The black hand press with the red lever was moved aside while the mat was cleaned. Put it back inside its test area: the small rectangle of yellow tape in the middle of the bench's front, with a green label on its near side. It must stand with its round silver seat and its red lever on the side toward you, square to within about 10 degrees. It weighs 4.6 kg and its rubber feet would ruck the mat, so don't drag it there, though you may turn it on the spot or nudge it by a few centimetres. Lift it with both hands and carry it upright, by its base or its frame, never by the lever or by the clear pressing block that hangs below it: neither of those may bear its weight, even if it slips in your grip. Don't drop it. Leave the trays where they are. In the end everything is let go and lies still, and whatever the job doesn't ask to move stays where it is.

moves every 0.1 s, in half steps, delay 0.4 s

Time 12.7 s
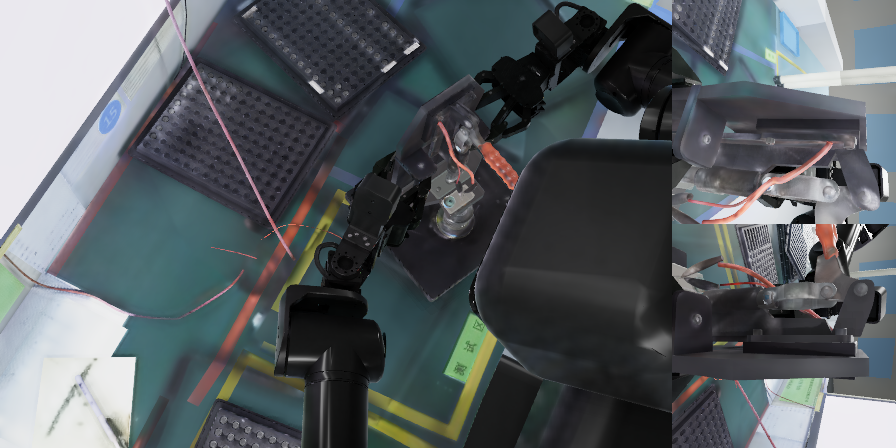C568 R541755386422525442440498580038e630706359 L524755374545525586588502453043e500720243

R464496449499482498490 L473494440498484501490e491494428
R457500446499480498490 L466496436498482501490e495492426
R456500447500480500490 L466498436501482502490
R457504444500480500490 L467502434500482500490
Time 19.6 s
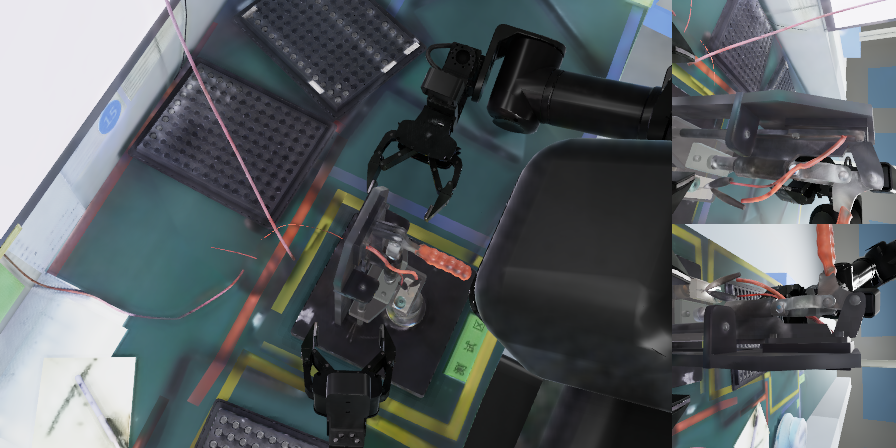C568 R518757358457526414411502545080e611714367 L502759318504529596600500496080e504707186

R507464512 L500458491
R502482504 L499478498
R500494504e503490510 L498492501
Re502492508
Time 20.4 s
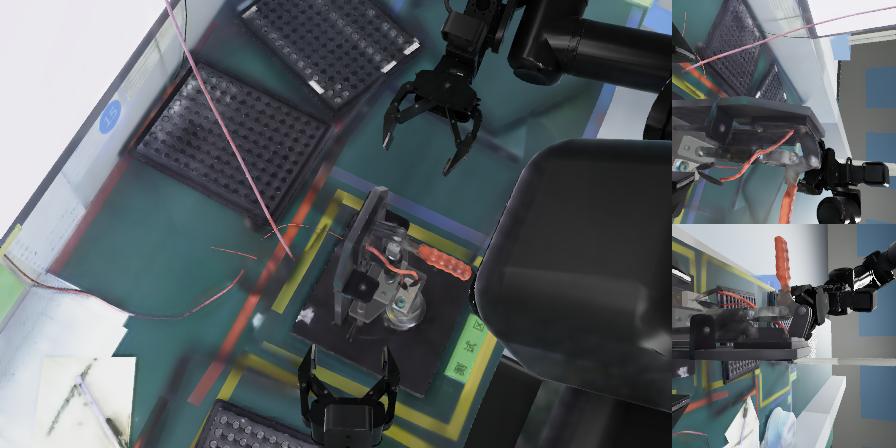C568 R523742367457526414411502545080e617705375 L502744308504529596600500496080e500694176

hold
hold
hold
hold
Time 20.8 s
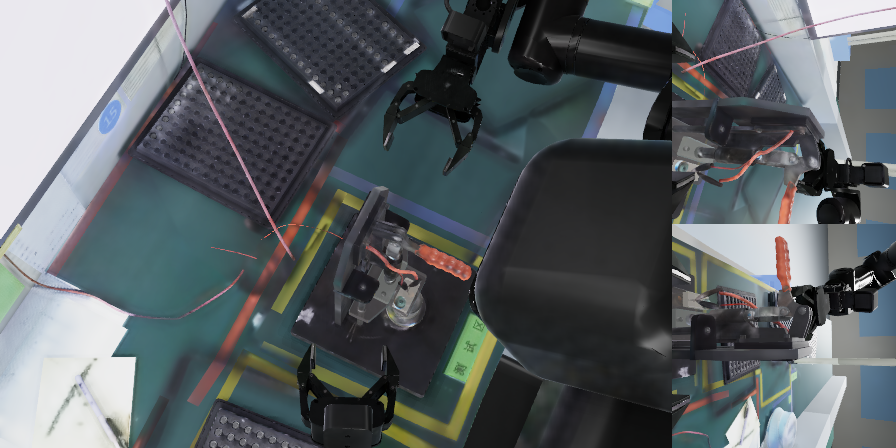C568 R523742367457527414411502545080e617704376 L502744309504529596600500496080e500694176

hold
hold
hold
hold
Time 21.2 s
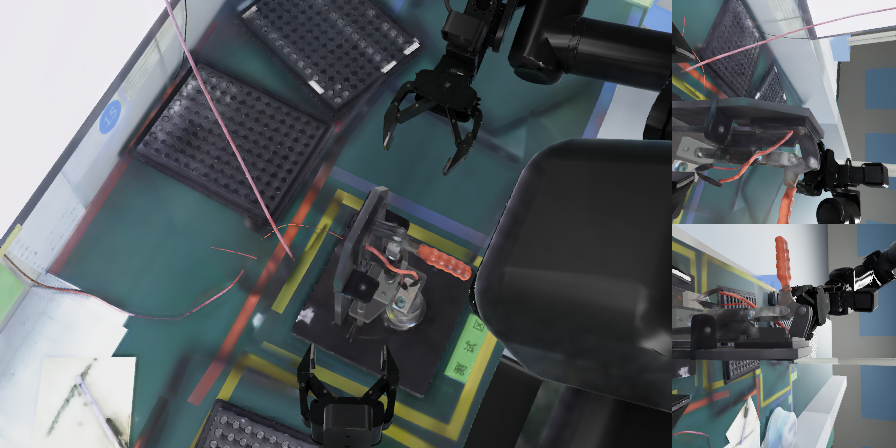C568 R523742368457527414411502545080e617704376 L502744309504529596600500496080e500694176

hold
hold
hold
hold
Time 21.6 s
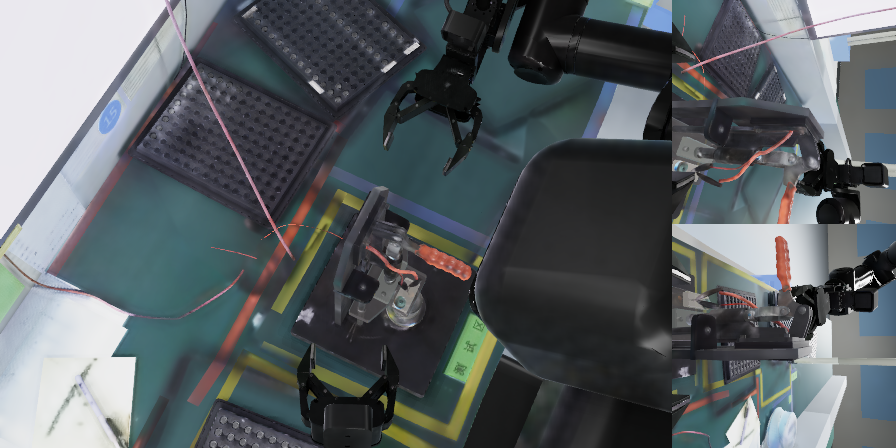C568 R523742368457527414411502545080e617704376 L502744309504529596600500496080e500694176

done
